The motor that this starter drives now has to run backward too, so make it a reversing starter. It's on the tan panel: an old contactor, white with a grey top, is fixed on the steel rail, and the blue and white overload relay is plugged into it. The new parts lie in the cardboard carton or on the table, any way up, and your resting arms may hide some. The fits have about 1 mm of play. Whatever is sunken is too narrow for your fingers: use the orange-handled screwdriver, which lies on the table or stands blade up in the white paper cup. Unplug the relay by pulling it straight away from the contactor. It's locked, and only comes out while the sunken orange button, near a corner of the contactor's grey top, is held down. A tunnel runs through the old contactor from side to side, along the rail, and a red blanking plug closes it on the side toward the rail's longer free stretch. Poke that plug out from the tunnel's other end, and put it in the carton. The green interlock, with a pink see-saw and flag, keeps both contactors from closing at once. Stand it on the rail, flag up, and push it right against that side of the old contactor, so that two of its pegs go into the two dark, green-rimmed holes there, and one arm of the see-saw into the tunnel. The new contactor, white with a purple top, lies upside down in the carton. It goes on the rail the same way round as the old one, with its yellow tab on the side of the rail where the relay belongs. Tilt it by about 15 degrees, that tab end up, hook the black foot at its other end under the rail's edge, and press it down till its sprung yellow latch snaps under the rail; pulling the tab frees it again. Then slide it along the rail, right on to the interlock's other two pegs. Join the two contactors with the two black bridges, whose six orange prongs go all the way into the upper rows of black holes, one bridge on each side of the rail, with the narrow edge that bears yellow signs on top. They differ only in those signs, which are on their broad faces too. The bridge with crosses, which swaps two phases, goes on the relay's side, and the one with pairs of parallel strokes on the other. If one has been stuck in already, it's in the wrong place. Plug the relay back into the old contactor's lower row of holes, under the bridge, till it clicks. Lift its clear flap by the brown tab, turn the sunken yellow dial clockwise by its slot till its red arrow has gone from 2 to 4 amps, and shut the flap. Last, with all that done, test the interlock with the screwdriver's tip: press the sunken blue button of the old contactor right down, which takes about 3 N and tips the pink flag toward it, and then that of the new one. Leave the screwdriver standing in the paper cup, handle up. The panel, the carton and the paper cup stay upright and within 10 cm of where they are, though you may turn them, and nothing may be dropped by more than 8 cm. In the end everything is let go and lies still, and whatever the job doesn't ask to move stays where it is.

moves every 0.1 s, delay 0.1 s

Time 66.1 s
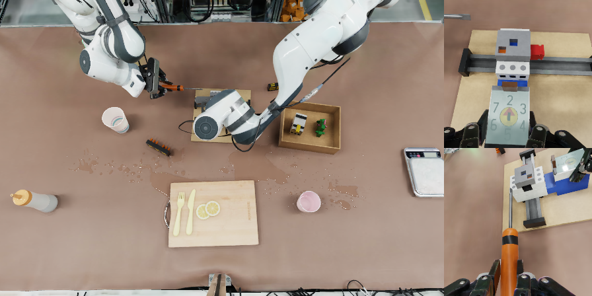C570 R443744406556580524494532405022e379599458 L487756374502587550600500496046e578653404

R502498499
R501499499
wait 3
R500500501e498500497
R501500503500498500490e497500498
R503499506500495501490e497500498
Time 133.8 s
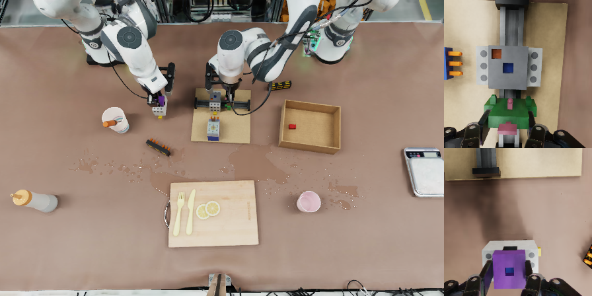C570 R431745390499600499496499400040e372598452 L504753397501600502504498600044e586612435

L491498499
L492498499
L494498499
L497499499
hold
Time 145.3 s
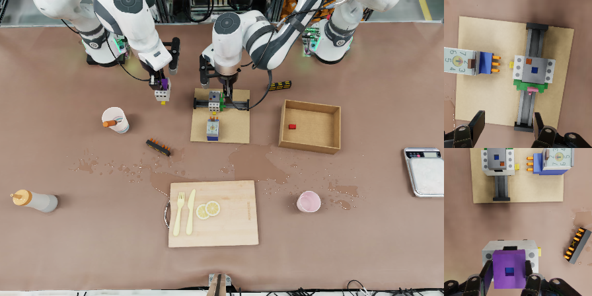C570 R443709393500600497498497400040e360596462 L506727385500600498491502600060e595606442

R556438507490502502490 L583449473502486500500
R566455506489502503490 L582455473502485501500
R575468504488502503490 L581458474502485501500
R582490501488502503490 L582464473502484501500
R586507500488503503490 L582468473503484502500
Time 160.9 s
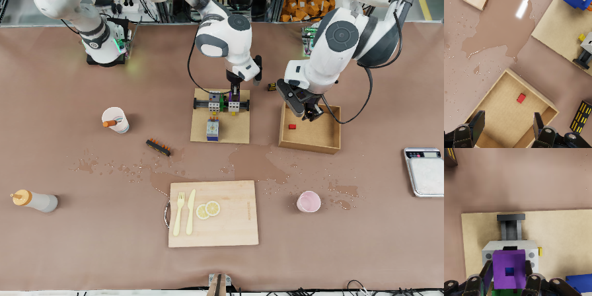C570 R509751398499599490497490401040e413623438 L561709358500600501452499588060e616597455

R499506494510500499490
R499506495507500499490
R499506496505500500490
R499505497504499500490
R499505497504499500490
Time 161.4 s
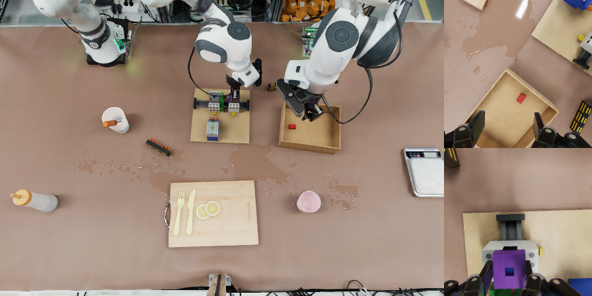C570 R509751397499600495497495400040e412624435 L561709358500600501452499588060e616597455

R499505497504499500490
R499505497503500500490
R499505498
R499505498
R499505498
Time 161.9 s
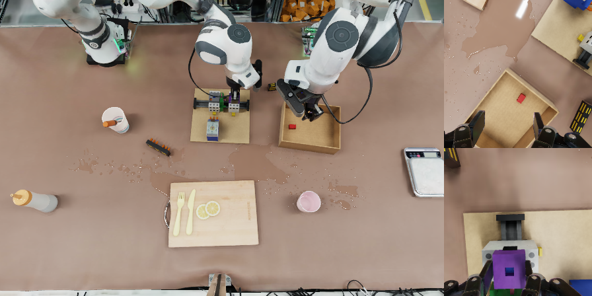C570 R509751397499600497497497400040e412625434 L561709358500600501452499588060e616597455

R499505498
R499505498
R499505498
R499505498
R499505498
R499505498
R499505498
R500502499501500500514 L512500495500497500500
R500500500501500499509 L523500490500494500500
R500500500501500499509 L541500482500490500500
R500500500501500499505 L555500476499487501500
R510499503501499503500 L553500477499487501500
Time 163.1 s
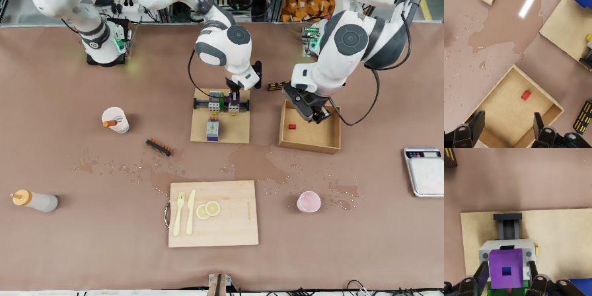C570 R508751395499600497496497400050e413626434 L570708354500600501445499584060e617597455

R519498505501499506500 L545500481499489501500
R527498505501499509500 L526501490499494500500
R533499504501499510500 L511501496
R531501503500499509500 L502501499
R527502501499500508500
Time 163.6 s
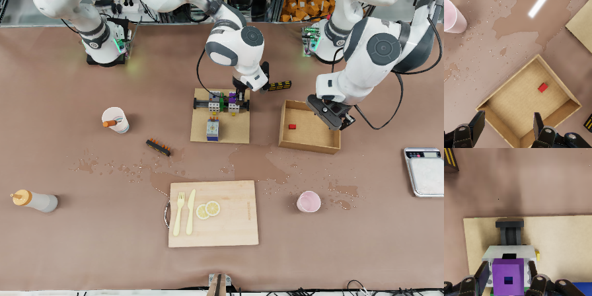C570 R514750396490600500497500400050e418632433 L581708349500600501437499578060e619597454

R518503500498500505500
R510501500498501504500
R505498500497501503500
R501496501497501502500 L502501499
R500506502497500502500 L502501499
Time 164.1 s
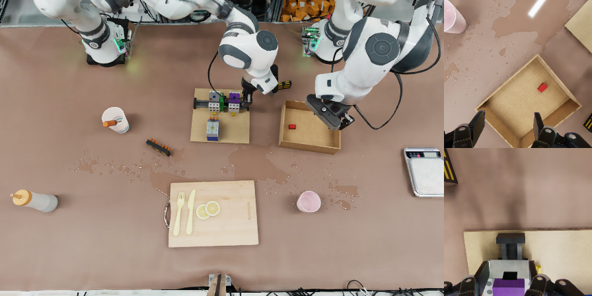C570 R519752396487599501497501400050e423641432 L581708350500600501437499578060e619597454

R499517503497500502500
R498526503497500502500
R499532502497501501500
R501524501
R501514501
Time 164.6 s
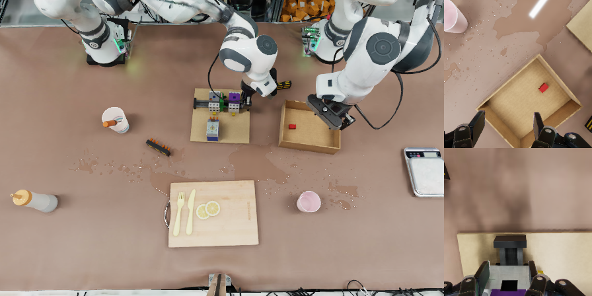C570 R518761396486599501497501400050e424643432 L581709350500600500437500578060e619597454

R499503501
R497497501
R494495501
R491495501
R488495502
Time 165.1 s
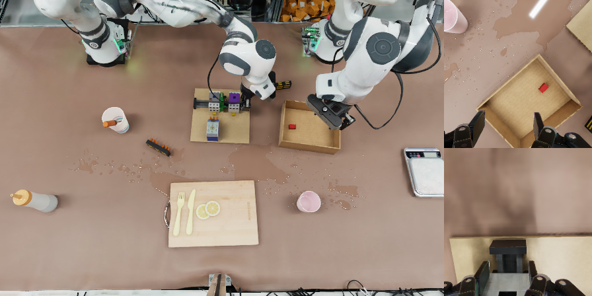C570 R518762396486599501497500400050e425644432 L581709350500600500437500578060e619597454

R485495503
R483494504
R481493505
R481492505
R480491505
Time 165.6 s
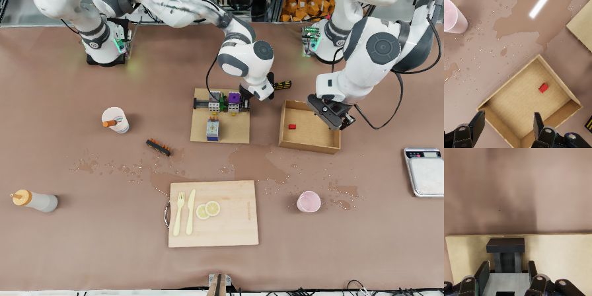C570 R516763396486599500497500400050e424643432 L581709350500600500437500578060e619597454

R479491505
R478491505
R478492504
R479492504
R481492505
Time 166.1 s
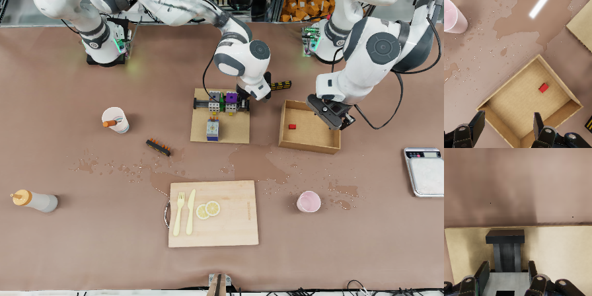C570 R513763396486599500497500400050e423640432 L581709350500600500437500578060e619597454

R484492505
R486492505
R487492505
R488493504
R488493504
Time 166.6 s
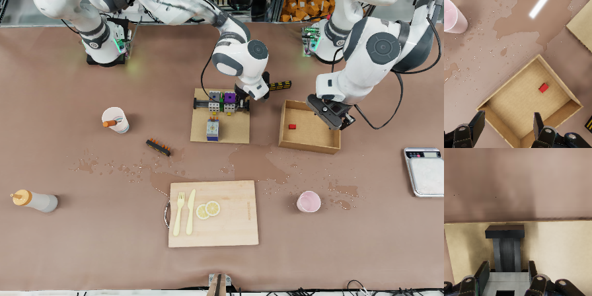C570 R512762395487599499497499400050e421638432 L581709350500600500437500578060e619597454

R488494505
R488497506
R489502506
R491506505
R494507503
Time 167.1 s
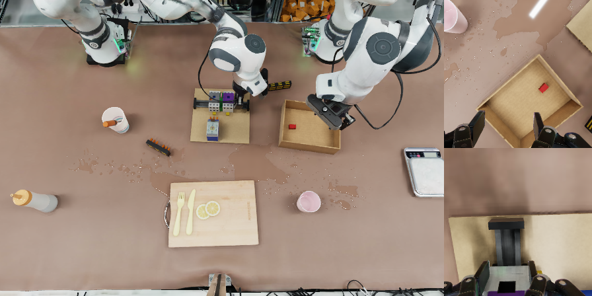C570 R511760396488599498497497400050e420635433 L581709350500600500437500578060e619597454

R494507503
R494506502
R494506502
R494505502
R494505502
R494506502
R494506502
R494506502
R494505502
R494505502
R494506502
R501504502501500503500
R508502501502500503500
R512492501502500503500
R516483501502500503500
R519466500 L496506510501502499486
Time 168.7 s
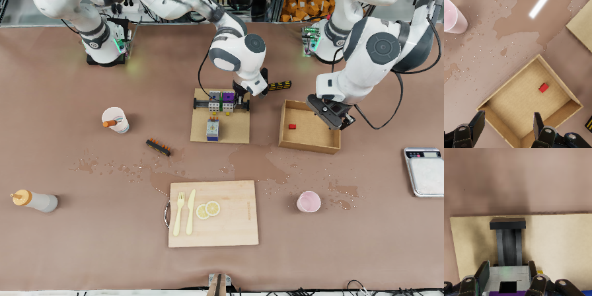C570 R511757397485599498497498400050e419634433 L581709350500600500438500578060e619597455

R521451498 L493512520501504498486
R507440489500503498500 L487522538501508497488
R493433481500506496500 L482530553501512495500
R470440471500508495500 L479534565501514494500
R451450464501510495500 L479535572500515494500
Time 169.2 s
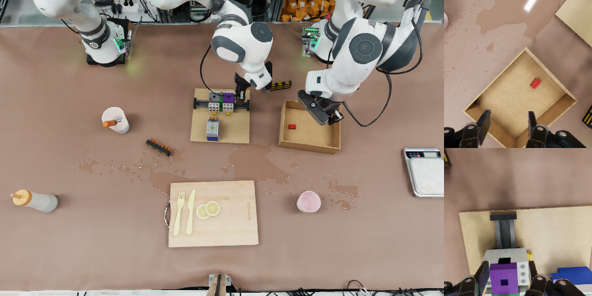C570 R507739389485599497492495400050e413627434 L575719364505600503448500586047e618597457

R438465462501511494490 L481534573500514494500
R435475462502511493490 L482534573500513493500
R435484462502510492490 L483534572500513493500
R437488463502509492500 L482534570500513493500
R440491461501509492500 L482535569501513494500
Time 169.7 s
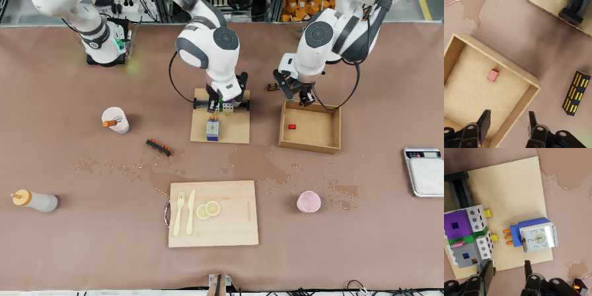C570 R481732373486599498477494403040e400615433 L567732388513599505465500594047e617596462

R442493460501509491500 L482535568501513494500
R444497459501508491500 L483534564501512494500
R445500458500508491500 L483534561501512494500
R446506457500508491500 L485529547501509495500
R448511456500509491500 L487525536502506496500
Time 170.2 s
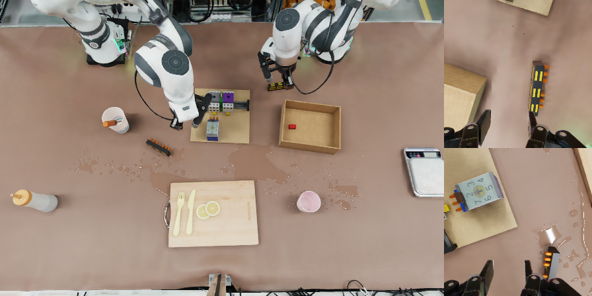C570 R450736356490600499462495408040e388609432 L560745414522598504484500599047e613597463

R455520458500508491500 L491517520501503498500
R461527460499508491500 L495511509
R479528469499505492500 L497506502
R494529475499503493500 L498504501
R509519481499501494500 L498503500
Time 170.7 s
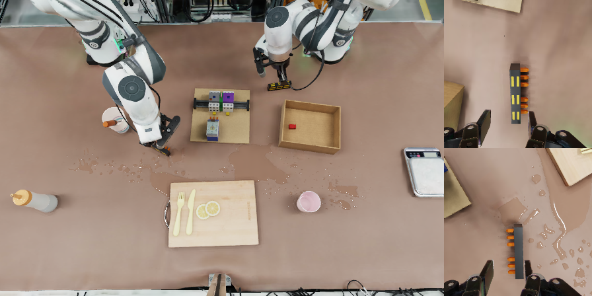C570 R432746347494600500452497412040e383610428 L559748418523597504487499599047e611597462

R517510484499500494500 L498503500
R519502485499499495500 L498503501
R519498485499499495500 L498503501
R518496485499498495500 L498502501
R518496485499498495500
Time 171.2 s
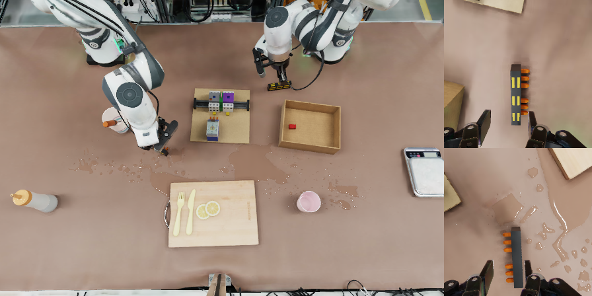C570 R432748346495600500451498413040e384611426 L559748418523597504486499599047e611597461

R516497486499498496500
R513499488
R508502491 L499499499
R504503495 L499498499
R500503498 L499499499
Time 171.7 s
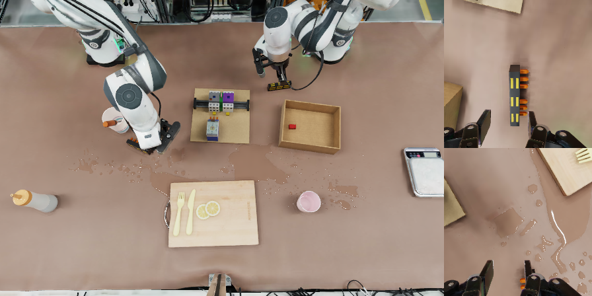C570 R437747343499600499453499412040e385612425 L559749418523597504486499599047e610597461

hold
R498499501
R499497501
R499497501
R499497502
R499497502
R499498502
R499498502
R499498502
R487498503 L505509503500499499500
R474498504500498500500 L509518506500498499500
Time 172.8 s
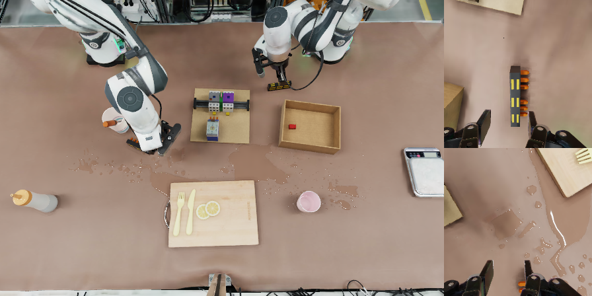C570 R436748342499600499453498412040e384612425 L559749418523597504485500599047e609597460

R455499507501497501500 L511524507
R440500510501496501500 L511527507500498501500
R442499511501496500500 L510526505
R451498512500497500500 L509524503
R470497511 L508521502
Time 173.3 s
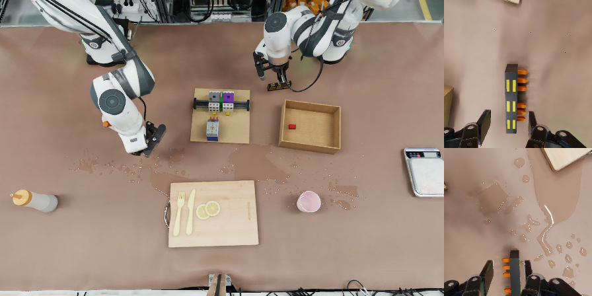C570 R418749342497600500457499410040e381610426 L561757420524597504484500599047e606599455

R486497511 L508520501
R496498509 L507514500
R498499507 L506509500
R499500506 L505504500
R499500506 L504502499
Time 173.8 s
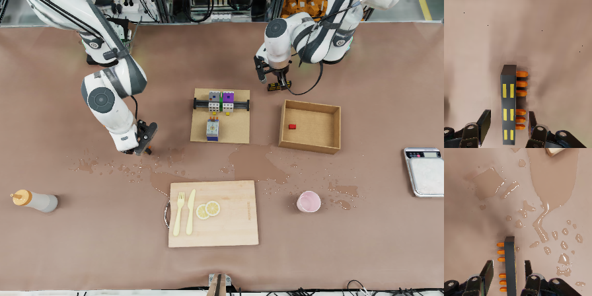C570 R416748343497600500457499410040e379609427 L562761420524597505484499599047e604600451

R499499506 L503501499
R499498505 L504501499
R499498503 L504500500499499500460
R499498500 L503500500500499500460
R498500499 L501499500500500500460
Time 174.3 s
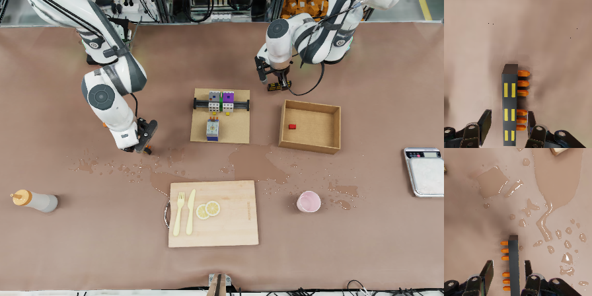C570 R416748345498600500458499409040e378608428 L563762420523597504483500599024e604600450

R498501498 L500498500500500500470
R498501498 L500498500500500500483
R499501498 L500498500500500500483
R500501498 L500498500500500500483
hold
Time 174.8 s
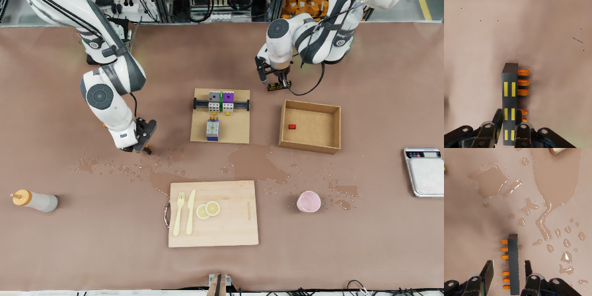C570 R416748345498600500458499409040e378608429 L563762420523597504483500599017e605600451

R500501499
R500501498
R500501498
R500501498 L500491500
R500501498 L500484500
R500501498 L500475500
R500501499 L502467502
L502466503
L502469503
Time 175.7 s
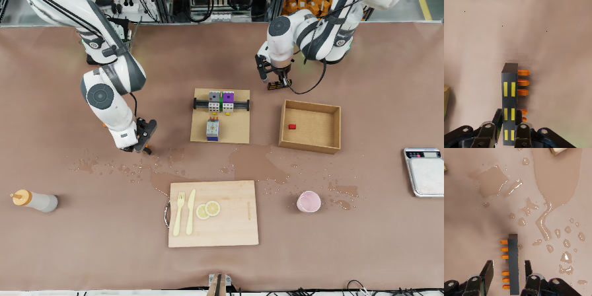C570 R416748345498600500458499409040e378608429 L563754418523597504482500598017e608598457

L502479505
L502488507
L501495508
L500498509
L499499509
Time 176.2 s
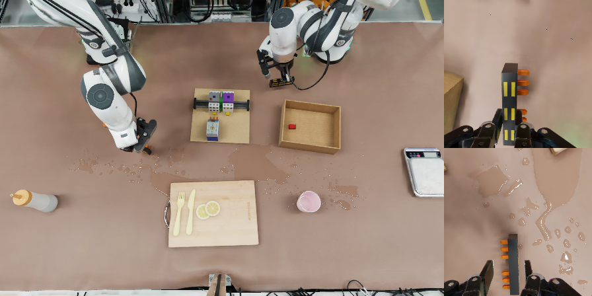C570 R416748345498600500458499409040e378608429 L564750418523597503482501598017e611597462

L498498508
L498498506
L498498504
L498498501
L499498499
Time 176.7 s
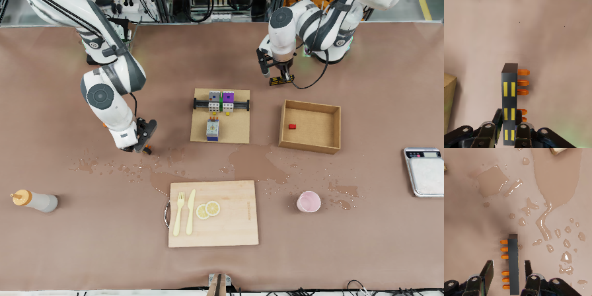C570 R416748345498600500458499409040e378608429 L563750420523597504483500599017e611597463

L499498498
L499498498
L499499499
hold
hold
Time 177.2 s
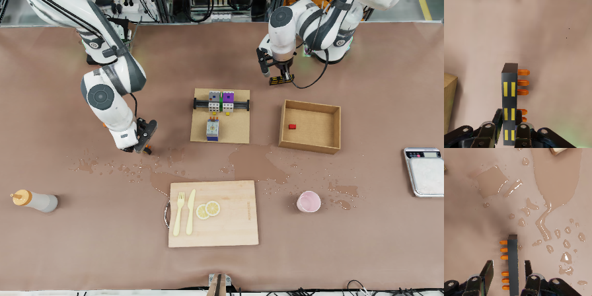C570 R416748345498600500458499409040e378608427 L563750420523597504483500599017e612597463

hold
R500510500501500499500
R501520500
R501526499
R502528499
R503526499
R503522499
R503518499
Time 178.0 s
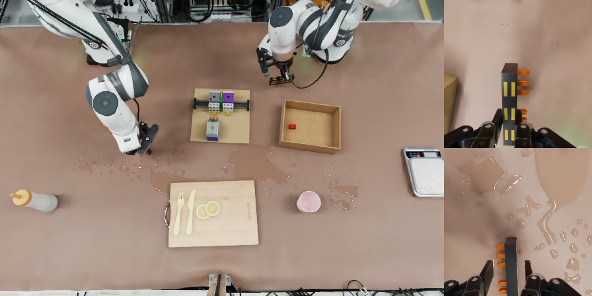C570 R415758345497600500458499409040e380612423 L563750420523597504483500599017e612597463

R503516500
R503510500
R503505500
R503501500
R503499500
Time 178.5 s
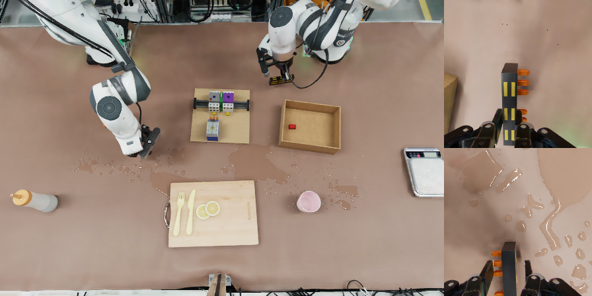C570 R415762345497600500458499409040e382614421 L563750420523597504483500599017e612597463

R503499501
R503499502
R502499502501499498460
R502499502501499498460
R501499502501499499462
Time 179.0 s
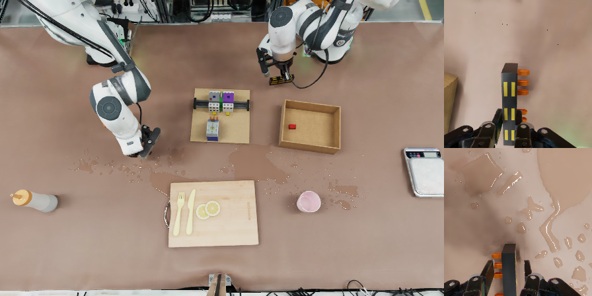C570 R416762345498600500458500409023e381614420 L563750420523597504483500599017e612597463

R500499501500500500477
R500499501500500500483
R500499501500500500483
R500499501500500500483
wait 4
R500487501
R500474501
R500465502
R499458503
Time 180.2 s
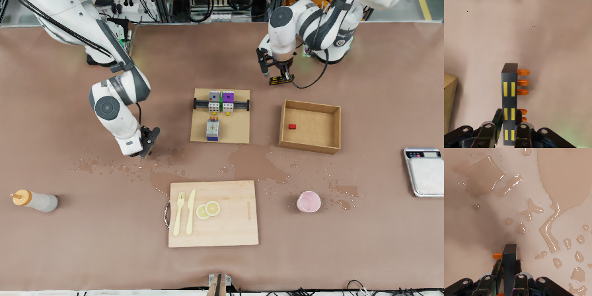C570 R416757344499600500458500409017e380612422 L563750420523597504483500599017e612597463

R498466503
R498477504
R497489505
R497497506
R496499506
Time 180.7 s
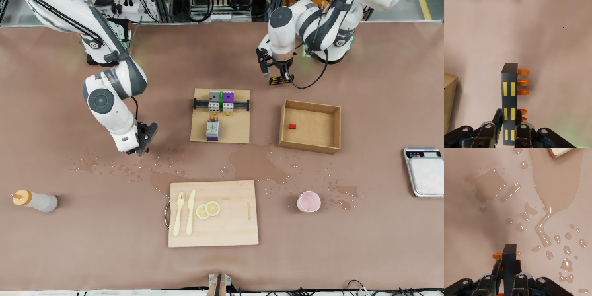C570 R417750343500600500458500409016e379609426 L563750420523597504483500599017e612597463

R496499506
R497499505
R498498504
R498497502
R499497501
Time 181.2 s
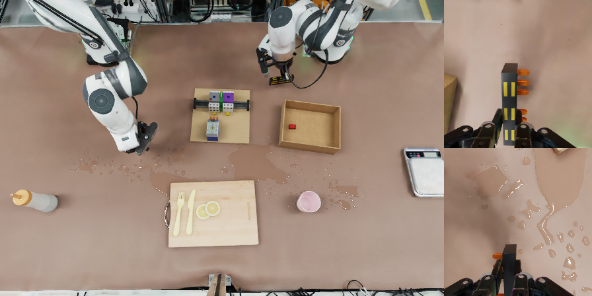C570 R416751345499600501458500409016e378609426 L563750420523597504483500599017e612597463

R499497501
R499498500
hold
hold
hold
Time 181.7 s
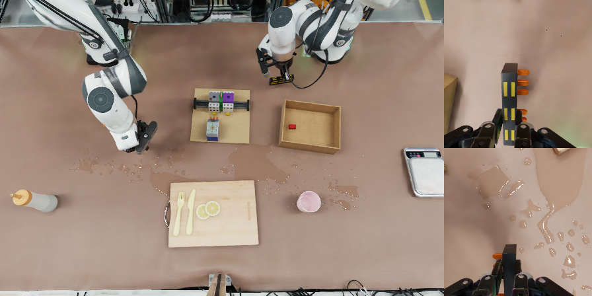C570 R416750345499600501458500409016e378609427 L563750420523597504483500599017e612597463

hold
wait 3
L494492499498494501490
L489485499497488502490
L480477498494478503490
L474470498492471504490
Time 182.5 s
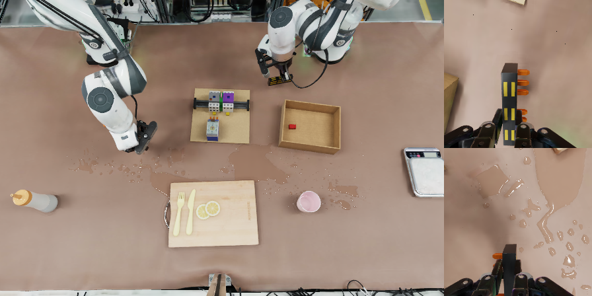C570 R416750345499600501458500409016e378609427 L559748419520598506469501595017e612597464

L470468499491465504490
L469468500490463504490
L470471500491462504490
L471475500492461504490
L471479500493460505490
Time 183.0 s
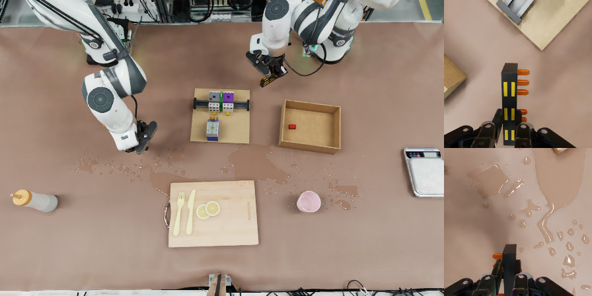C570 R416750345499600501458500409016e378609427 L547740418512599505432505573017e613597466

L472482499494460505490
L471484498494460505490
L470486496494460505490
L469489494495459506490
L468492494496459506490
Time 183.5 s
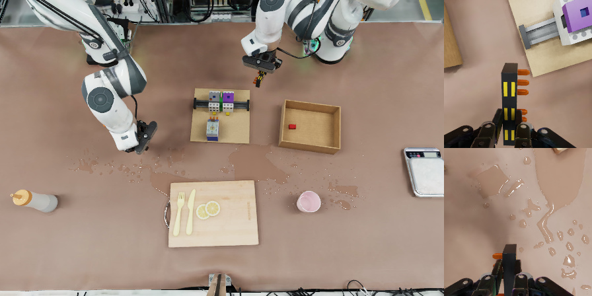C570 R416750345499600501458500409016e378609427 L535735418504600503403503523017e612597467

L467495494497459506490
L466498494499459506490
L464500495500459507490
L463501495501459507490
L462503495502459507490
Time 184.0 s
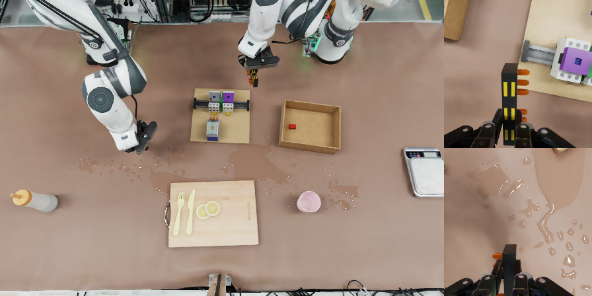C570 R416750345499600501458500409016e378609427 L523733417496600501404496471017e609597464

L462503495502459507490
L462504495503460507490
L462505495503460507490
L462506494504460507490
L462507494504460507490
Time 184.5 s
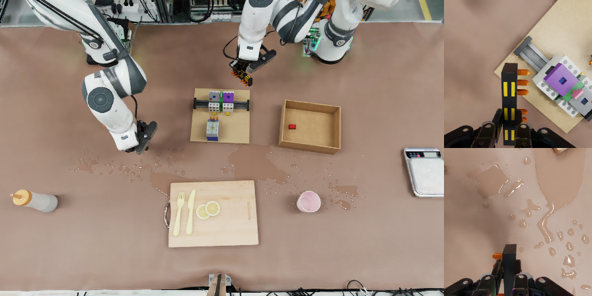C570 R416750345499600501458500409016e378609427 L511734417487599502433492426017e604599457

L462509493505461506490
L462511494505461506490
L461514495506462506490
L460517497506463507490
L465521497505470506490
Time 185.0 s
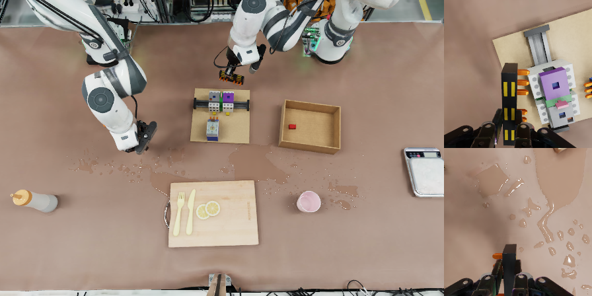C570 R416750345499600501458500409016e378609427 L500738415480598501475496403017e598602449

L471524497504476505490
L480526498502485503490
L486527498500492502490
L490525498499497501490
L492523499e480511496
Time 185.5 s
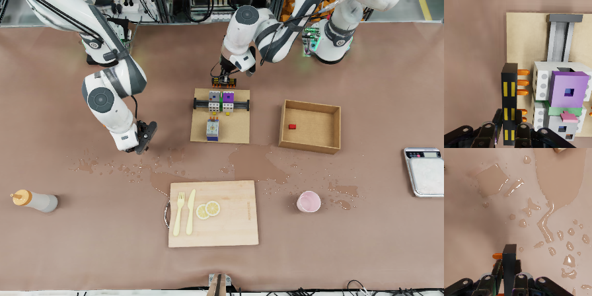C570 R416750345499600501458500409016e378609427 L494748415477597502496501400017e591607443

L493514499e485507501
L493506500
L493499502
L494495501499501503490
L495495500499501503490
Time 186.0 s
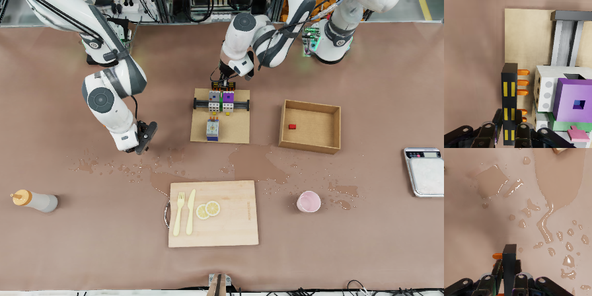C570 R416750345499600501458500409016e378609427 L493752414477597501497500400017e586609441

L497496500
L499498502
L500498502
L501499503
L501499502
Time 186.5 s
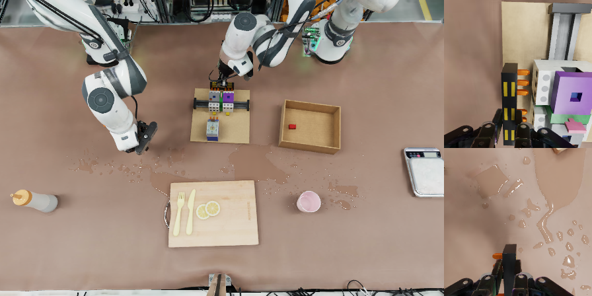C570 R416750345499600501458500409016e378609427 L492752414475597500496499400017e586609441

L502499502
L502499501
L502499501
L502499501
L502499500
L502499500
L502499500
L502499500
L502499499
L501498499
L501498499
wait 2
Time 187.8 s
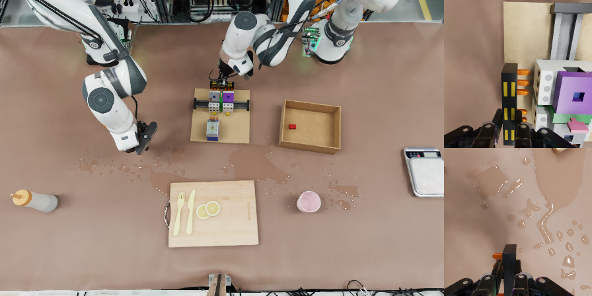C570 R416750345499600501458500409016e378609427 L492751414475597500496499400017e587609442

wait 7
L500499498
L500498495
L500497493
L500496492
L499496494
